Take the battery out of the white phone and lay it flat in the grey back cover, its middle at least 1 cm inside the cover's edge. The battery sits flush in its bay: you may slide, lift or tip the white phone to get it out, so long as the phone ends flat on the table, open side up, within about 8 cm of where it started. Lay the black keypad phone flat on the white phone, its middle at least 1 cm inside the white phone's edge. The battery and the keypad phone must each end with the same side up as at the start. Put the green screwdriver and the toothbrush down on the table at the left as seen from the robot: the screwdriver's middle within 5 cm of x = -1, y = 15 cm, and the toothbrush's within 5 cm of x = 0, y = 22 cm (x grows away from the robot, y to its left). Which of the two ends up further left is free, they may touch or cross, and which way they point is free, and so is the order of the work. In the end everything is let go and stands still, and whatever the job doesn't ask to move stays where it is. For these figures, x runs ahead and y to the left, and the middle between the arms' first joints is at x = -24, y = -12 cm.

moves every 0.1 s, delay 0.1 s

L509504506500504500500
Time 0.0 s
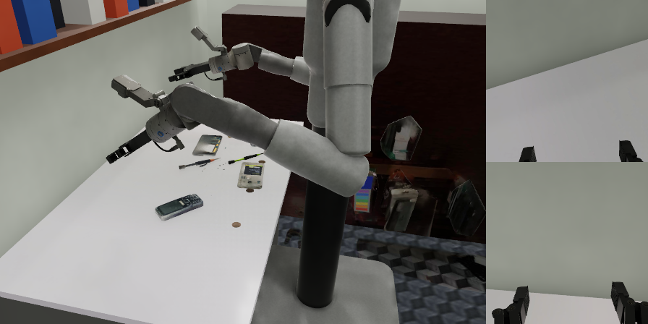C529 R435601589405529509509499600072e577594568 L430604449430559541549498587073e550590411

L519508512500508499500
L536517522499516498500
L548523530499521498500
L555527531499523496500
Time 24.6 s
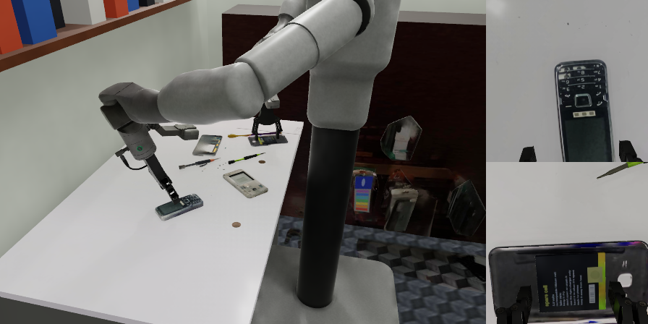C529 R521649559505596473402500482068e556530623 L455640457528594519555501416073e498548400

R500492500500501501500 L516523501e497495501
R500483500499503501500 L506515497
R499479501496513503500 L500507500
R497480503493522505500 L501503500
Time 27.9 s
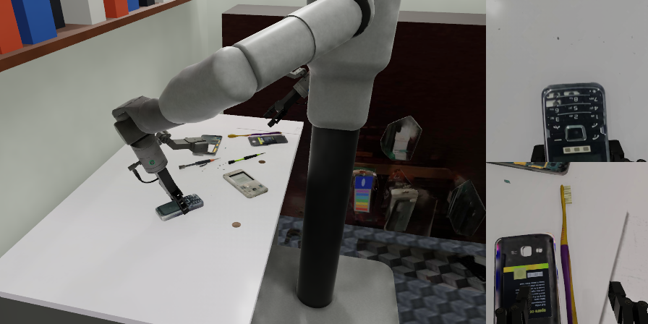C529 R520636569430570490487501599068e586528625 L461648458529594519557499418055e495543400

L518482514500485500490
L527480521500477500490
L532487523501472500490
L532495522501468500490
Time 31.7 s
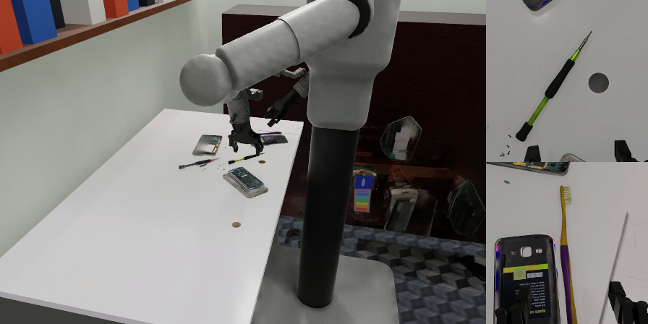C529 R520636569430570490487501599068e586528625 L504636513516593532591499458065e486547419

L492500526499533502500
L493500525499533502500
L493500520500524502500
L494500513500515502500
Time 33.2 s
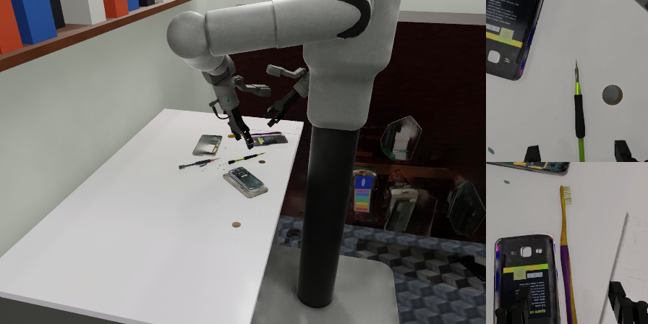C529 R520636569429570490487501599068e586528625 L502636526529594518553499415065e479537443

L505508501500500500461
L509516502500501500473
L512522502500501500492
L511524501
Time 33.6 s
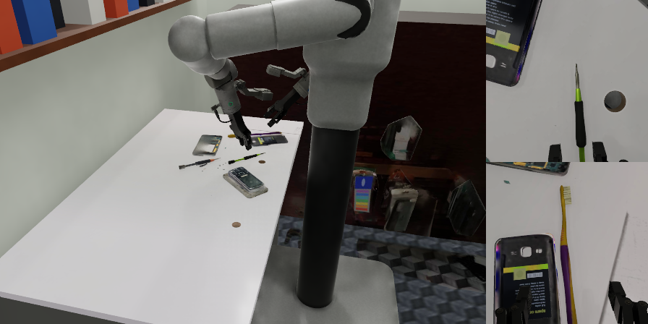C529 R520636569429570490487501599068e586528625 L504640527529594518552500415027e479539445

L507523500
L503516500
L502510499
L501504500
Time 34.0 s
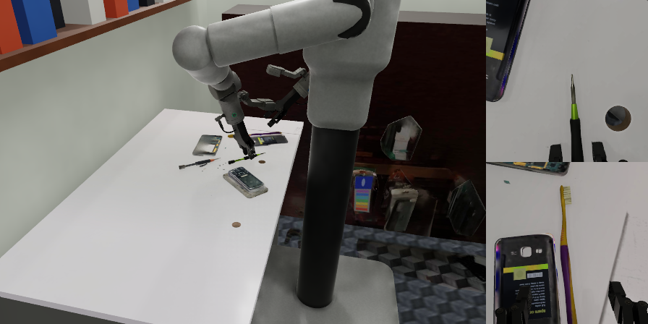C529 R520636569429570490487501599068e586528625 L506648527529594517552500415027e480544447

L501501500
hold
hold
L501500501500501500473
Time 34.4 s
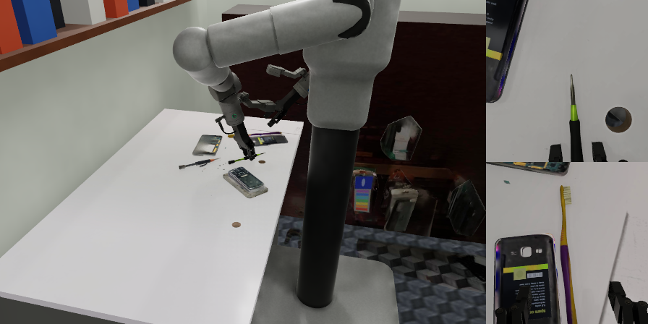C529 R520636569429570490487501599068e586528625 L506649527529594517552500415027e480544447

L501500500500501500473
L500500500500500500485
L500500499500500500492
L500500500500500500492
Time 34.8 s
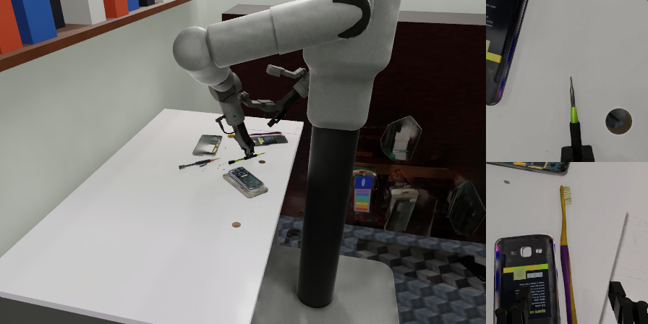C529 R520636569429570490487501599068e586528625 L506649527529594517552500414008e480544446

L500500500500500500493
L499491496
L499481491500499500492
L496473474500495500492
L495470459501492500492
L492480446501488500493
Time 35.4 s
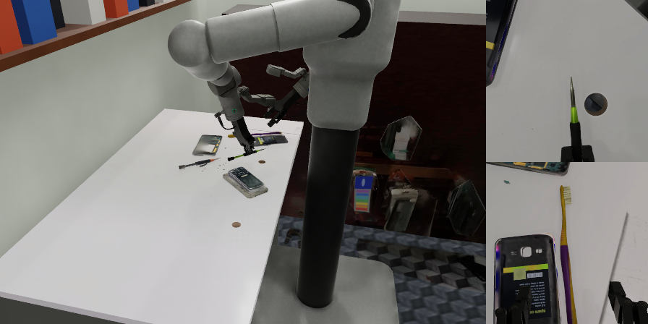C529 R520636569429570490487501599068e586528625 L505641519529594519556500417008e480539437

L493491439500485500492
L494498434499484499492e529497426
L494499434500484499492e538498427
L496499435500482499492
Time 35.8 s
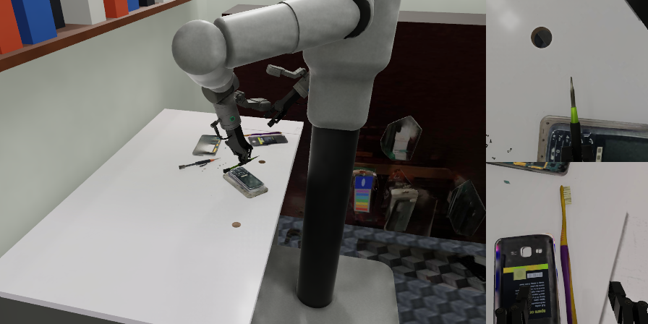C529 R520636569429570490487501599068e586528625 L501637494524594524572500430008e488534409

L495499435500483500492
L494499435500484500492
L493500435500483499492
L494508439500484499492
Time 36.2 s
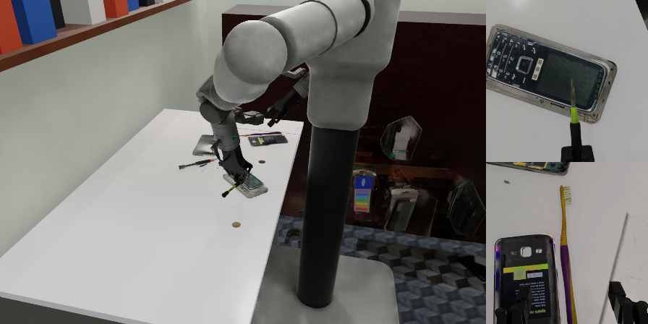C529 R520636569429570490487501599068e586528625 L499637467517594530586500449008e508530386

L494516442500486500493
L496524456499491500492
L498528470499495499492
L500520486
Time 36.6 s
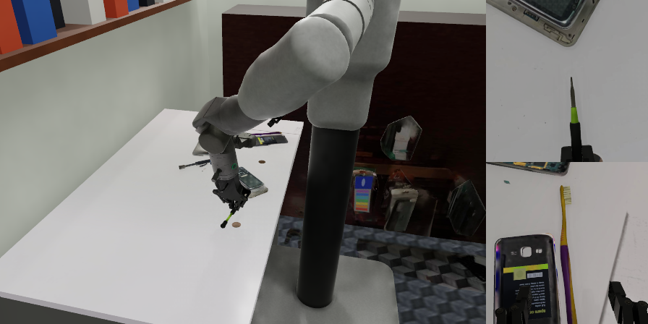C529 R520636569429570490487501599068e586528625 L496644448512594532593500463009e523528377

L501512495
L501504501
L502501500e503503499
Le504503498
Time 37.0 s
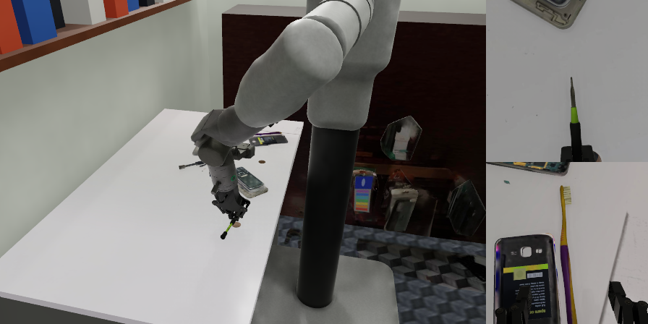C529 R520636569429570490487501599068e586528625 L496648445513594532593500464009e522529378

hold
hold
hold
hold
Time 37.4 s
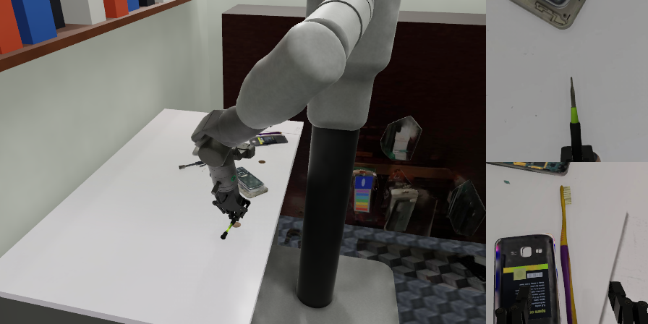C529 R520636569429570490487501599068e586529625 L496648445513594532593499464009e522530378

R488503499500500500460 L500500500500500500518
R477507498500500500460 L500500500500500500518
R462510496501500501471 L500500500500500500515
R454513496501500501490
